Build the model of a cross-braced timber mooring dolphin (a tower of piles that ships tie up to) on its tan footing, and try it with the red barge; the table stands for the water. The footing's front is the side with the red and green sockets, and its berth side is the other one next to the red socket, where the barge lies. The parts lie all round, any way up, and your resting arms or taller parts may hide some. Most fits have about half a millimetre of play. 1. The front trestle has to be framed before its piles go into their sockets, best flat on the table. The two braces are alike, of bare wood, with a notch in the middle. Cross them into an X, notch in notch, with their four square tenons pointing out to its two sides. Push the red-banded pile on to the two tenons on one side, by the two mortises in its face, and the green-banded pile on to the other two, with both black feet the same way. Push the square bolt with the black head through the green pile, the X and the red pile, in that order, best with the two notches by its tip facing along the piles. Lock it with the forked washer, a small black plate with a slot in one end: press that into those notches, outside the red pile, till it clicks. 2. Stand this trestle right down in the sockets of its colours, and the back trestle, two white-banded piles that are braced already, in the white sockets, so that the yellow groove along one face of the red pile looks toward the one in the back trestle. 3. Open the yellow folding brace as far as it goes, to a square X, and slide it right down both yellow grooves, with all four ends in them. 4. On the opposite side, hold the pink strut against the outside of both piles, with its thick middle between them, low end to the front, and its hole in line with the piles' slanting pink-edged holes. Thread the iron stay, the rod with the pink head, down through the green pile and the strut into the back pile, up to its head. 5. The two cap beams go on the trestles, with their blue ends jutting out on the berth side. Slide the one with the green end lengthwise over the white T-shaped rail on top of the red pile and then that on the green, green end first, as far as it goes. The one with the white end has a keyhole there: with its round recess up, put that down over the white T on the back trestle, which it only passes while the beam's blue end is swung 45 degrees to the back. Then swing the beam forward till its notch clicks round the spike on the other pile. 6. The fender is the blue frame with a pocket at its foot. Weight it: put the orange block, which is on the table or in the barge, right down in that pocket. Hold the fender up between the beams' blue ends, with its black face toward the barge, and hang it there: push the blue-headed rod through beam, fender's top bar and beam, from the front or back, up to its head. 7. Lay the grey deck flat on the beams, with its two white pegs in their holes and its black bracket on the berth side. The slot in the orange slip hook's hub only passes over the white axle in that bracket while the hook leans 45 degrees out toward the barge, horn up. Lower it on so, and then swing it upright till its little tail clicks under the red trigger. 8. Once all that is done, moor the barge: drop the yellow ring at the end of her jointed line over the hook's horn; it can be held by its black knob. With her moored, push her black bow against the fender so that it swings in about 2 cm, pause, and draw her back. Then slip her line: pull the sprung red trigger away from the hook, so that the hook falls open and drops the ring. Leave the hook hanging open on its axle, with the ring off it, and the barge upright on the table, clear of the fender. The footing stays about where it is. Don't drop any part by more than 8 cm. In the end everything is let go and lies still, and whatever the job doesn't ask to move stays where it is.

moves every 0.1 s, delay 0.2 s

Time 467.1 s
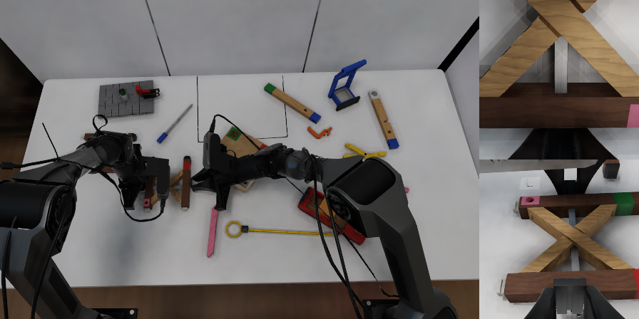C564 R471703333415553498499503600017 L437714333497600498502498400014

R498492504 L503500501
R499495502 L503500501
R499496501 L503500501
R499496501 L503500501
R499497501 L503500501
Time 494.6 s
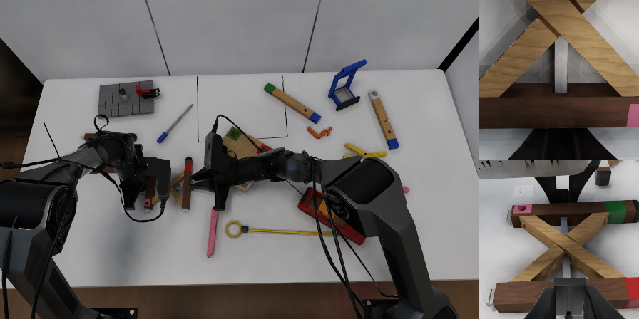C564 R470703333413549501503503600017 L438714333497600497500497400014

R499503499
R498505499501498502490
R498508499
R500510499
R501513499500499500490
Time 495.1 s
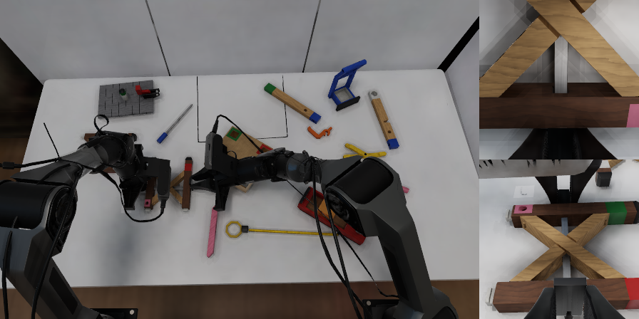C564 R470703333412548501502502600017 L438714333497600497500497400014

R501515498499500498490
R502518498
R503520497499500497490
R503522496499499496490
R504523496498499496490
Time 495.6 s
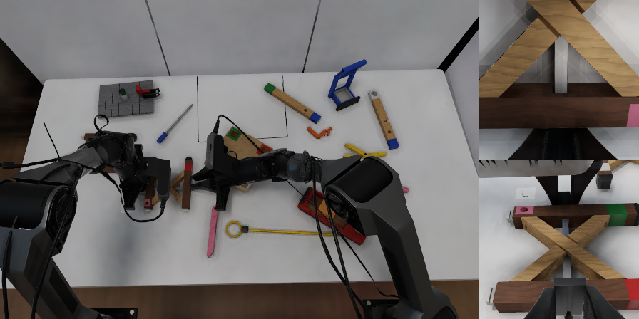C564 R471703333412547500502502600017 L438714333497600497500497400014

R504525495498500495490
R505528495498500494490
R506530494498499494490
R507532494498500493490
R508534494497500493490
R508537494497500492490
R509537493497500492490
R510540493497500491490
R510542492497500490490
R511545492497500489490
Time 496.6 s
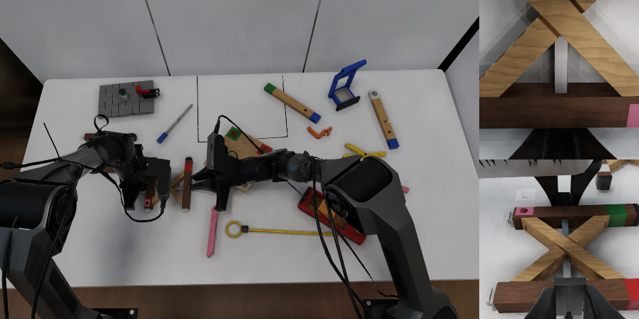C564 R471703333411546500502503600017 L438714333497600497500497400014

R512547491496500489490
R513550491496500488490
R514553490496500487490
R500500500500500500490
hold
R501506499
R501506499
R500504498501499498490
R498503498501499496490
R498503497501499496490
R499504497501499497490
R501507497501498498490
R502511497500498497490
R502511496500498497490
R503513496500498496490
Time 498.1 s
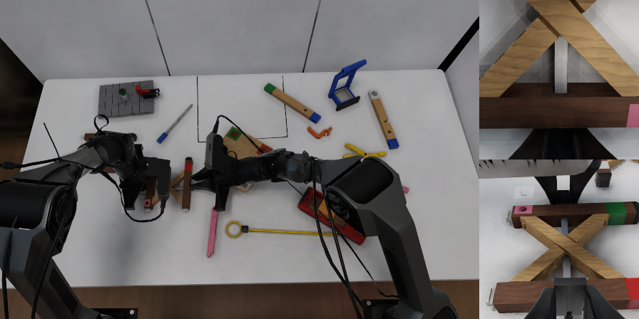C564 R470703333412548501502502600017 L438714333497600497500497400014

R504516495500498496490
R504516495499498496490
R504518495499498496490
R504521495499498496490
R505524494499498496490
R505525494499498496490
R505525495499498496490
R504525496499499497490
R505528495498499496490
R506531494498499494490
R506533494498499493490
R507536493498500492490
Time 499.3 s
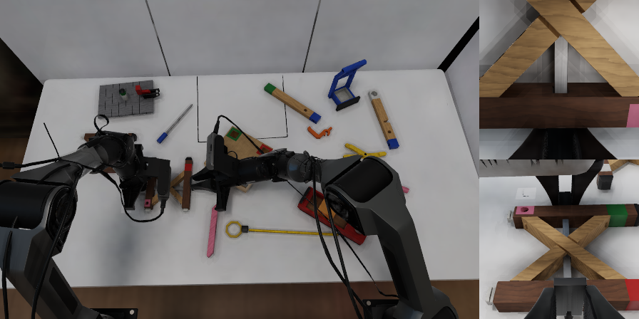C564 R471703333412547500501502600017 L438714333497600497500497400014

R507536493498500492490
R508538493498499491490
R509541493497500491490
R510543492497500490490
R511546491497500489490
R512548491496500489490
R512550490496500488490
R513553490496500487490
R514555489496500487490
R515558489496500486490
R516559489496500485490
R500500500500500500490
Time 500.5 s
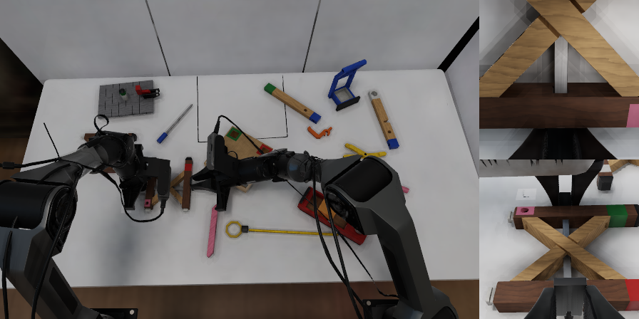C564 R471703333411546500501502600017 L438714333497600497500497400014

hold
R501507499
R501507499
R500502500500500497490
R498498501501500496490
R499500500501500496490
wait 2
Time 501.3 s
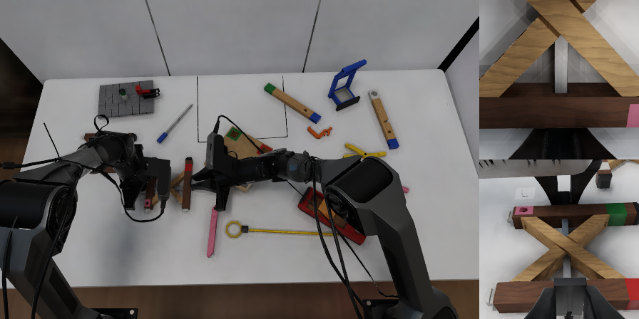C564 R470703333413549501503503600017 L438714333497600497500497400014

hold
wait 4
R499496503501498501490
R499492505502498503490
R499493505502499502490
R498494503501499503490
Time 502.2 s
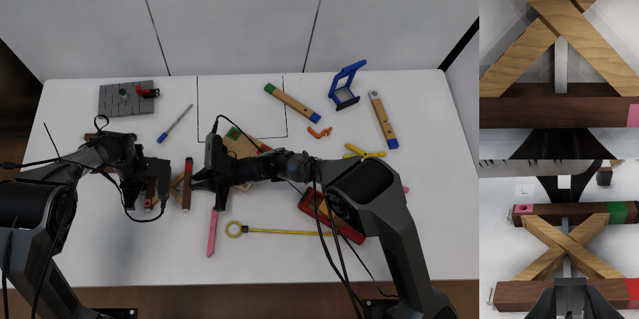C564 R470703333413550500502502600017 L438714333497600497500497400014

R498494503501499503490
R498494503501499503490
R498493503
R498494503
R498494503
R498494503
R498494503
R498494502
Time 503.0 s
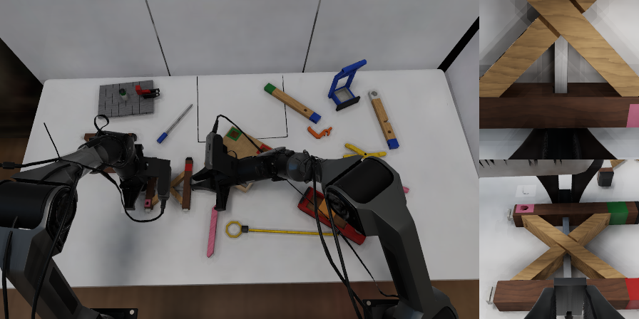C564 R471703333413549500501503600017 L438714333497600497500497400014

R498495502
R498495502
R498495502
R498496502
R498496501
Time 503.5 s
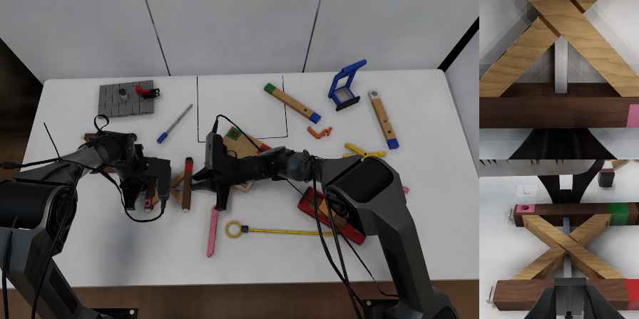C564 R471703333413549499500502600017 L438714333497600497501497400014

R499496501
R499497500
R499498500
R499498500
R499498500
R499498500
R499498500
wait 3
R500500500
R500501500500502500490
R499499499
R498498499500501499490
R498502498
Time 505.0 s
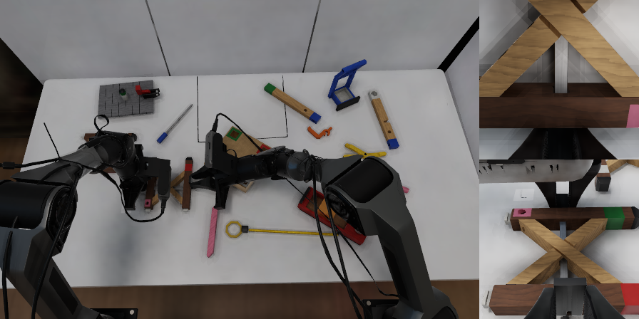C564 R470702334412547501502501600017 L438714333497600497501497400014

R498506498
R498509498
R499512499499500499490
R500515499
R500516499
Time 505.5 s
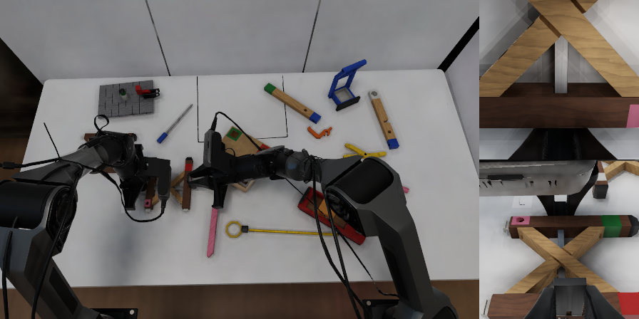C564 R469701334412547501502501600017 L438714333497600497501497400014

R502517498
R504520497499500496490
R506523496498500495490
R507525496498500494490
R508527495498500493490
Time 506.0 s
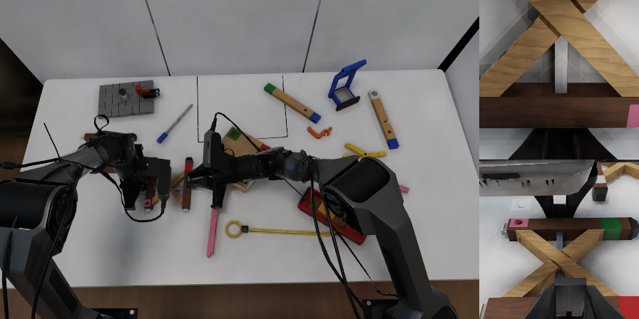C564 R468701334411545501502500600017 L438714333497600497501497400014

R509530494497500493490
R509531494497500492490
R510533494497500492490
R511536493497500491490
R512538493496500490490
R512541492496500490490
R513543492496500489490
R514546491496500488490
R514546491496500488490
R515548490496500488490
R516551489496500487490
R517553488495500486490
R518556488495500485490
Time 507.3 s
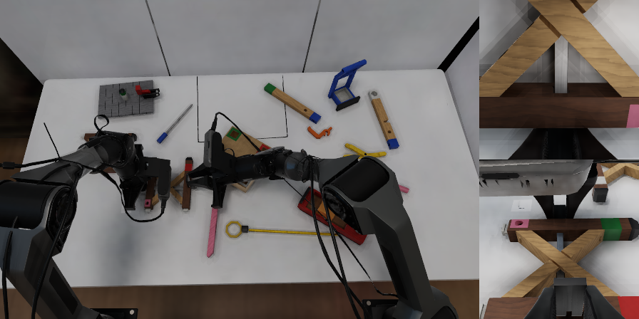C564 R468701334410544501501501600017 L438714333497600497501497400014

R518558488495501485490
R519561487494501484490
R520561487495500484490
R521564486494500483490
R521567486494501482490
R500500500500500500490
hold
R502507499
R502509499
R504508497499500496490
R506507495499500494490
R508507493498501493490
R510508491498501492490
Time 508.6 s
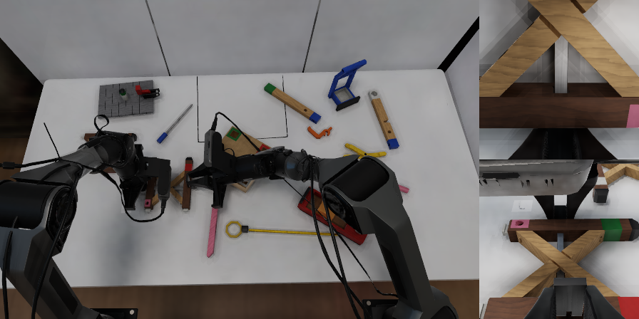C564 R469701334410544500501501600017 L438714333497600497501497400014

R508508491498500493490
R505508493499500495490
R503507495499500496490
R503507495499500497490
R503507495499500497490
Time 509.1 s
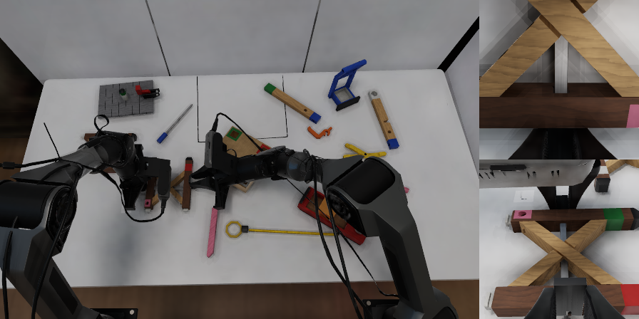C564 R470702333412548501502502600017 L438714333497600497501497400014

R503507495499500497490
R502505496
R501503498
R501502499
hold
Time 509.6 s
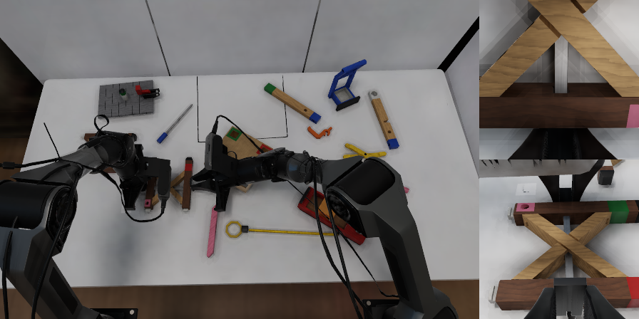C564 R471703332413550501502502600017 L438714333497600497501497400014

hold
R500499502501500501490
R499496504501500503490
R499496504501500503490
R499496504501500503490
R499497503500500503490
R498497502
R499497503
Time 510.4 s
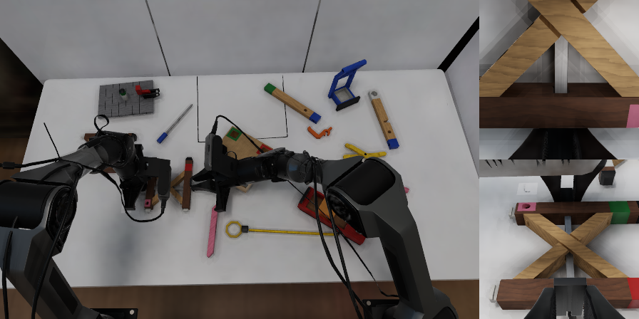C564 R471703332413550500501501600017 L438714333497600497501497400014

R499497503
R499498503
R500499503
R500499503
R499499502
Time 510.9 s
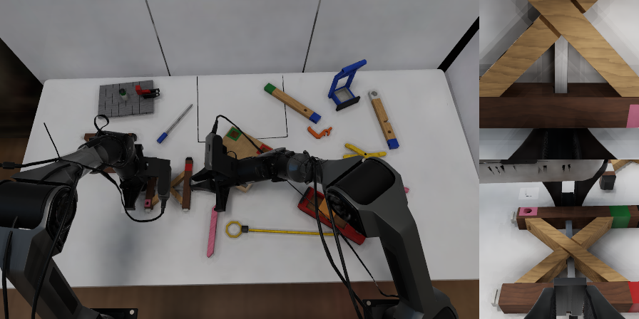C564 R471702332412548500501502600017 L438714333497600497501497400014

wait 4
R499501499
R499502498500500499490
R498504499
R499505499
R499507500
R500508500501500500490
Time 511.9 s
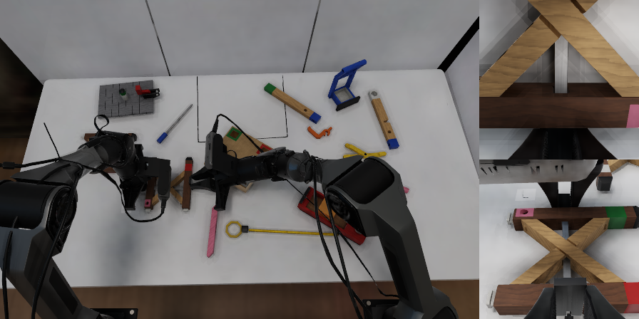C564 R470702333412548500501502600017 L438714333497600497501497400014

R500508500
R500511500
R501512499
R503513498499500497490
R504515498499500496490
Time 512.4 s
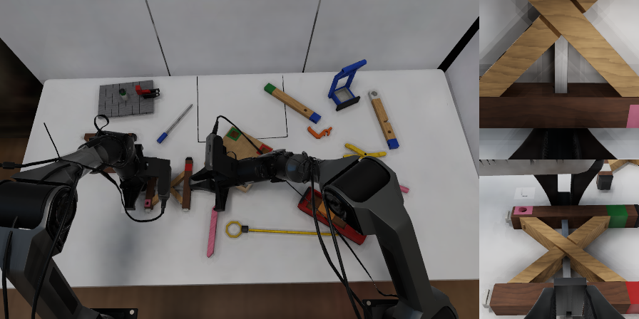C564 R470704333411546501501501600017 L438714332497600497501497400014

R505515497499500496490
R505516497498500495490
R506518496498500495490
R506518495498500495490
R507519495498500494490
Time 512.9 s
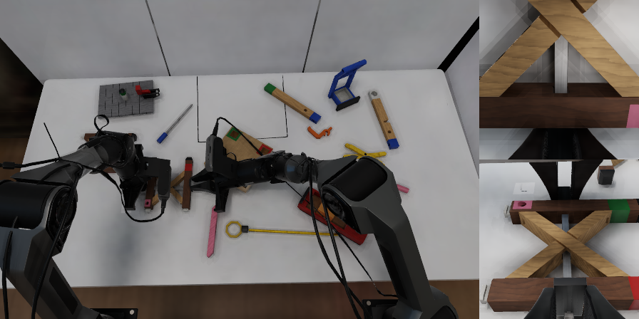C564 R470706333412547500501501600017 L438714332497600497501497400014

R508521494498500493490
R509524494498500493490
R510526494498500492490
R511529493497501491490
R512531492497501491490
R512532492497501491490
R513535492497500490490
R514538491496500489490
R515540490496501489490
R515542490496501488490
R516544489495500488490
R517546489495500487490
R517547489495501487490
R518549488495501486490
R519552487495501485490
R521555487494501485490
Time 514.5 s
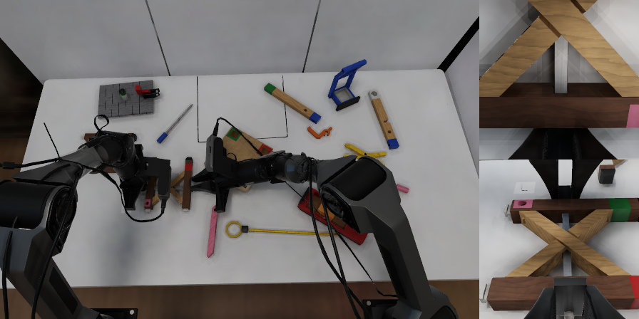C564 R470706333411546500501502600017 L438714332497600497501497400014

R522557487494501484490
R523559487494501483490
R523562486494501482490
R500500500500500500490
hold
R502507498
R502508498
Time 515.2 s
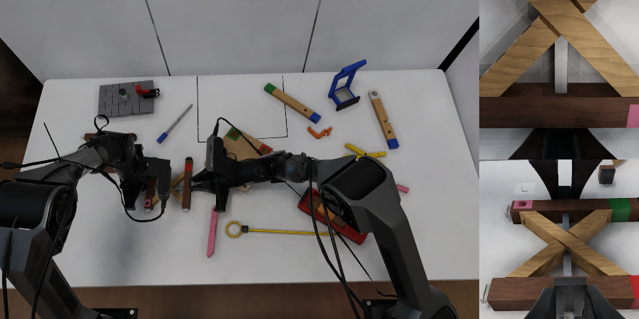C564 R470706333411546500501502600017 L438714332497600497501497400014

R502508498499500498514 L501500501501500500514
R502508498499500498507 L503500501500500499512
R502508498 L503500501500500499509
R502507499 L502498503
R509504498 L501490504
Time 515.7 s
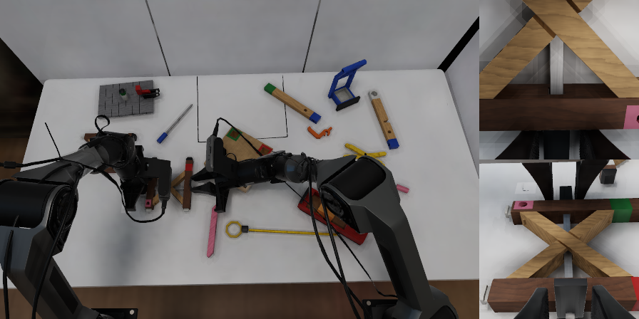C564 R470706333411546499500502600024 L439715332498600496502496400024

R516501498499500497500 L502482506503501500500
R522497497 L502475505
R525494498 L501469508504501500500
R529485498501501498500 L501461513505496499500
R531477496501503498500 L501456515505491499500
